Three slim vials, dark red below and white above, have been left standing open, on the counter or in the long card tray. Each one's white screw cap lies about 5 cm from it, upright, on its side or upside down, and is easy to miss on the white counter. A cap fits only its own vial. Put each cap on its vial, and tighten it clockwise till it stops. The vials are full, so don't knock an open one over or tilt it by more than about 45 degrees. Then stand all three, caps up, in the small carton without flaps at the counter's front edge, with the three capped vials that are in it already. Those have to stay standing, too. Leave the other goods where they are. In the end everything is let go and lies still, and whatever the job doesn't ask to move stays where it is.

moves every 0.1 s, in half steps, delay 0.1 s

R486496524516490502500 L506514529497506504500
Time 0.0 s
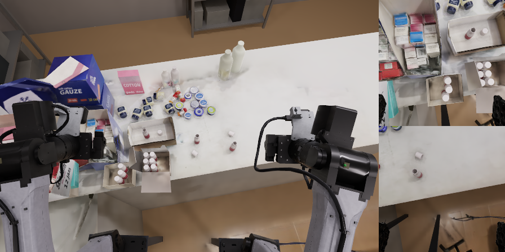C564 R565642306501587549600500498094 L428643309503588548600498498094

R470490550532480505500 L511528560495512505500
R451494571547466509492 L523546589497518506492
R435486583559456511492 L534552606501522506492
R416480584571444513484 L546562608507524507484
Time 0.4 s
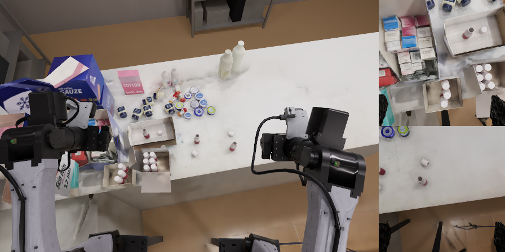C564 R562647311494583555600503505089 L431649317505590543600498492089

R404472586581436515484 L556578612507526509484
R391468576587428513484 L561598603505524509484
R382462567592424510484 L562606599505524507484
R380478554590420510484 L556608582503520507487
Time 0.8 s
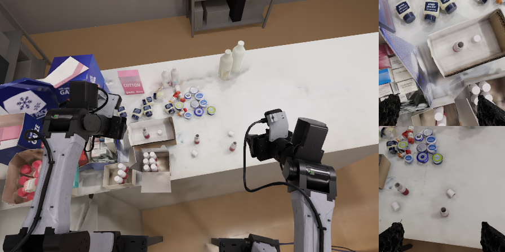C564 R549654321471565570594508532065 L440664331509591539598499479065

R380494542586418509488 L550606570503518507494
R387498521584418509494 L546596556501516504500
R391496501584420507500 L544588545500514502500
R401498485580426504500 L534572532498510502500
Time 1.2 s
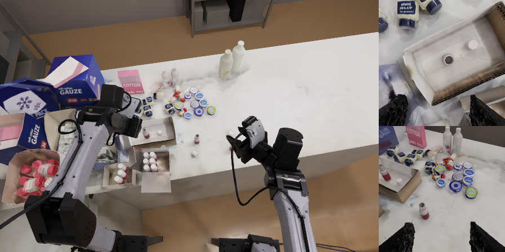C564 R533664325441541570577501564050 L449682340511593535596499471056

R409502472574430503500 L526564518496508501500
R424504466566438502500 L515548508496506501500
R435508464558444503500 L507536505496504501500
R447508463548454503500 L506522503
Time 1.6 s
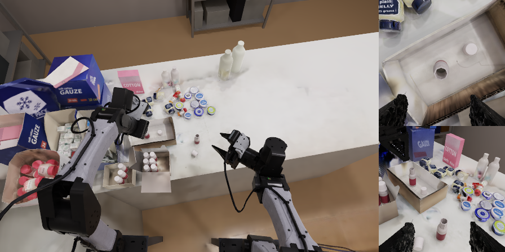C564 R522673322421522557556486582050 L452691342512594532595499468056

R455508465540460502500 L506516503
R468510471528470502500 L506512501
R475514476518476501500 L504514501
R485514481510484502500 L504514499
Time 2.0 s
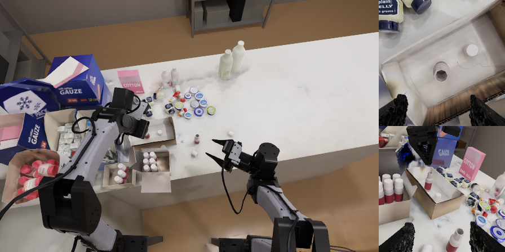C564 R517678318413514547543477587050 L452692342512594532595499468056

R486512486506488501500 L504514499
R488504488504490501500 L504512499
R490500488504492501500 L504508499
R490498488504492501500 L502504500
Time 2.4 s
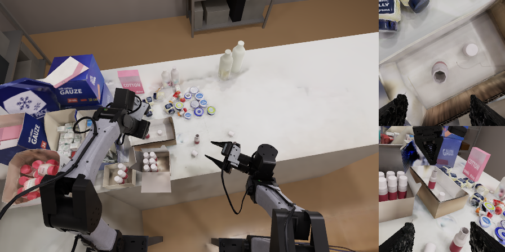C564 R516681317412514545541476588050 L452693342512594531595499467056

R490498488504492501500
R489498490504492501500
R489498490504492501500
R491498491504492501500
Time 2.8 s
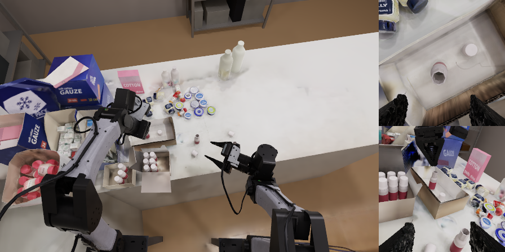C564 R516680317411513544540475588050 L453693342512594531594499467056

R495500493
R499502496
hold
hold
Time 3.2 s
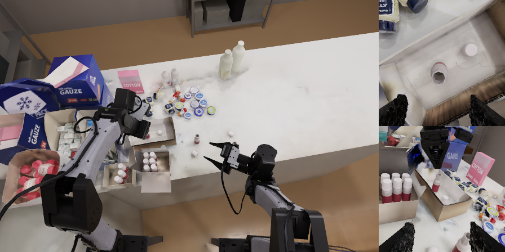C564 R515680316410512542538474589050 L453693342512594531594499467056

hold
hold
L502516512504500501500
L506534527506500499500
L508544528506500499500
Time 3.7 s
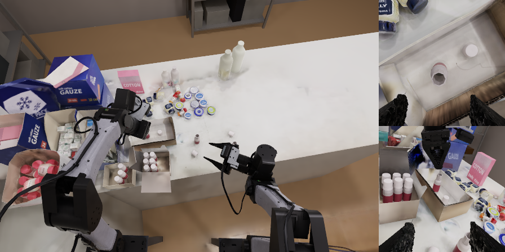C564 R515680316410512541537474589050 L453695343512594531594499467056

L508542526
L505532517504500501500
L504526515502500500500
L502518510
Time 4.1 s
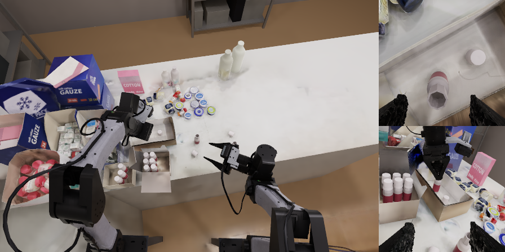C564 R515680316410512541537474589050 L454703345512594531594499466056

L501512506
L501502504
L501498504
L501496504
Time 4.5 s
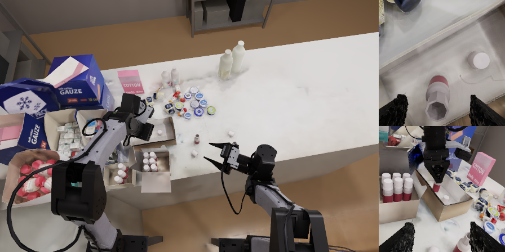C564 R515680316410512541537474589050 L454705345512595530594499466056

L499498504
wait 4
L500498500500500500495
L500498500500498500495
L500498500500498500491
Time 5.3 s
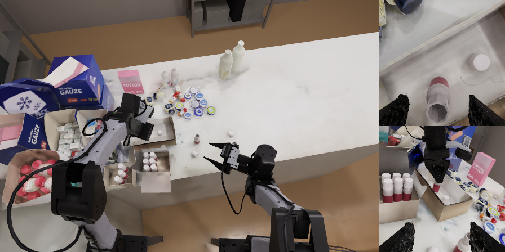C564 R515680316410512541537474589050 L454705346512594531594499466053

L500498500500500500491
L502498500500500500491
L502498500500500500491
L502498500500500500491
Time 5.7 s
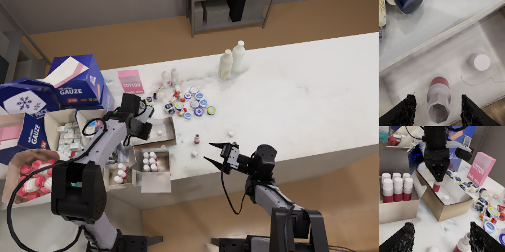C564 R515680316410512541537474589050 L454705346512594531594499466040

L500498500500500500491
L500498500500500500491
L500498500500500500491
L500498500500500500491
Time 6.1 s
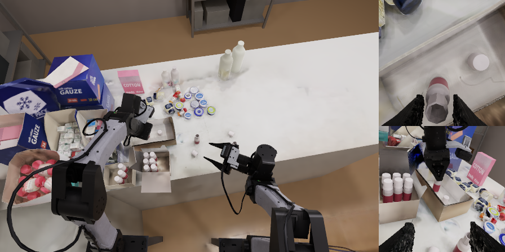C564 R515680316410512541537474589050 L454705346512594531594499466026

L498498500500500500491
L500498500500500500491
L500498500500500500491
L500498500500500500492
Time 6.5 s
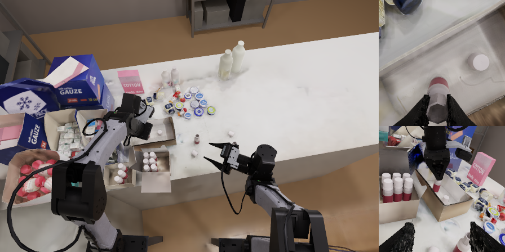C564 R515680316410512541537474589050 L454705346512594531594499466017

L500498500500500500495
L500498500500500500506
L496466485494500499500
L494434471488500500500
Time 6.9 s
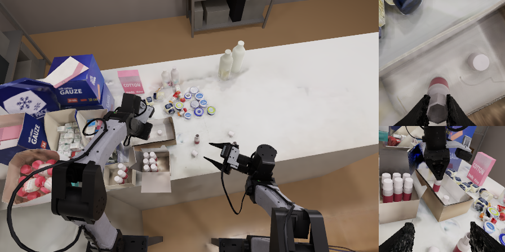C564 R515680316410512541537474589050 L454705346512594531594499466017

L500398472490500498500
L504376474494500497500
L516366486505502493500
L527364498516504490500
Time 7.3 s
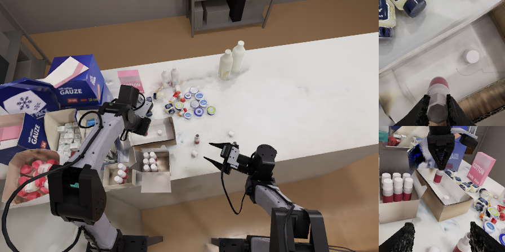C564 R515680316410512541537474589050 L454693345511595528594499466017

L557394495523512483500
L585422489526520476500
L620438470527530470500
L642444459528536464500
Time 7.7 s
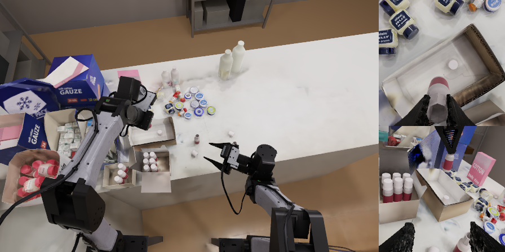C564 R515680316410512541537474589050 L462680345517592536591499459017

L650442446528540462500
L647434440528540460500
L632432433527538460500
L620432432524536461500
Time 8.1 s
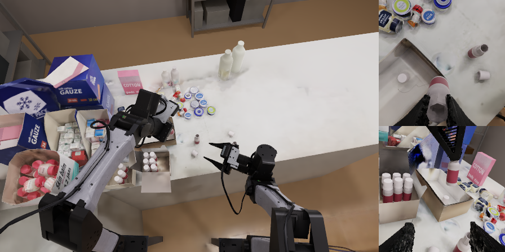C564 R515680316410512541537474589050 L481677337533586538582494443017

L599440434520532465500
L584446438517530468500
L563456447512524474500
L548462453509518479500
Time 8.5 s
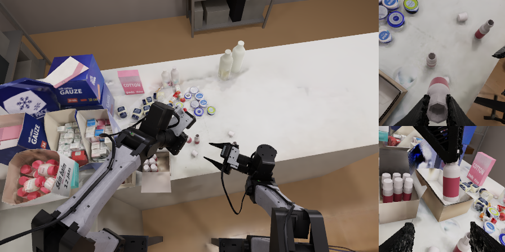C564 R515680316410512541537474589050 L497672325550579536569490428017

L533480469504512484500
L526496478500508490500
L518496489500506490500
L515492492500504490500
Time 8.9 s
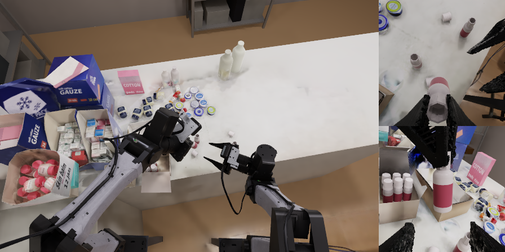C564 R515680316410512541537474589050 L501672320553578534565489425017

L513490494502504490500
L513490494502504490500
L513490494502504490500
L513490494502504490500
L513490496502504490500
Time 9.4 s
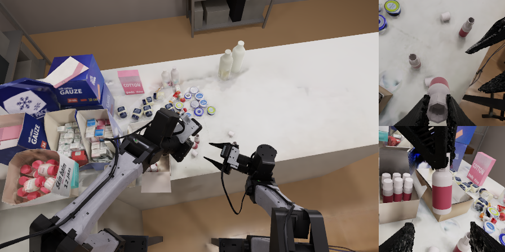C564 R515680316410512541537474589050 L501673320554578533564488424017

L510486498502502490500
L507486497501502492500
L502488498
L500490498
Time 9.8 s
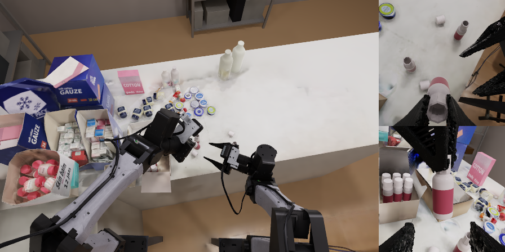C564 R515680316410512541537474589050 L503672319557576532563486423017

L498494500
hold
hold
L496502501
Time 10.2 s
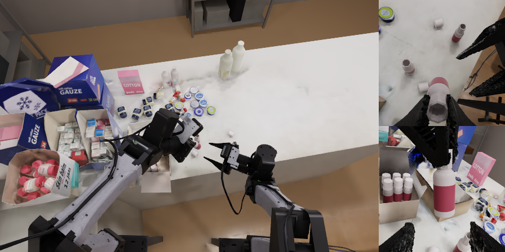C564 R515680316410512541537474589050 L503671319558575533562485423017

L496502501
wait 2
R484490524504506501500
R466480547508510501500
R450486547506506501500
R446486538506502501500
R460486522506500501492
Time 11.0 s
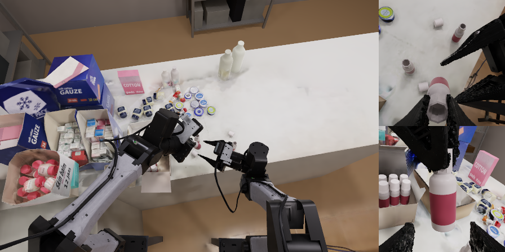C564 R509682319410513541537475589050 L503671319558575533562485423017

R472484512506500501492
R486480510506500503489
R490478511508502503493
R494478511508502503500
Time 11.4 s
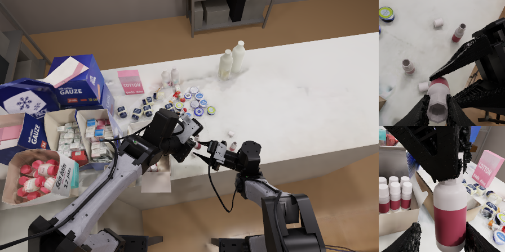C564 R505683319410514540536476590037 L503671319558575533562485423017

R494480511508500501500
R495482509506500501500
R495482509506500501500
R495486507506500501493
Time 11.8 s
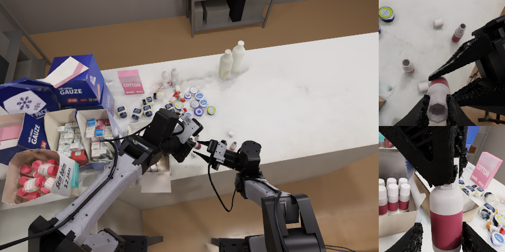C564 R505682320410513541537475590036 L503671319558575533562485423017

R497490504504500501493
R498492502
R500494502
R500496502
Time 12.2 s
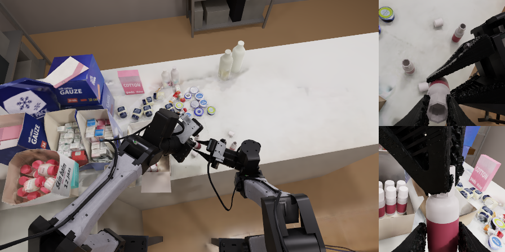C564 R504681321410513541537474589029 L503671319558575533562485423017

hold
R500498500500500500492
R500498500500500500492
R500500498500500500484
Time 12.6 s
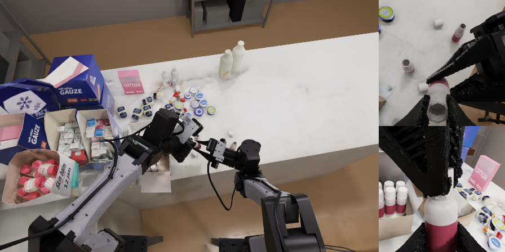C564 R504680321410512541537473589024 L503671319558575533562485423017

R500500500500500500486
R500498500500500500486
R500500500500500500492
R500500500500500500492
